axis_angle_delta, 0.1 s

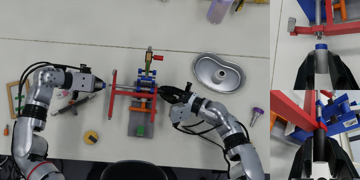R 325 -70 76, 43 86 -29, 63 -5 78, 18. L 334 122 81, 13 -75 -64, -96 8 -28, 18. Camera 68 2 925, 29 1 -96, 5 -100 0

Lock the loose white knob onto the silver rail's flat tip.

right position: 0.1 0.1 0.1; rotation: -0.11 -0.99 -0.01 4.2; gripper: 1.3
left position: 0.3 -0.4 -0.1; rotation: 0.40 0.89 0.21 1.4; gripper: 1.1
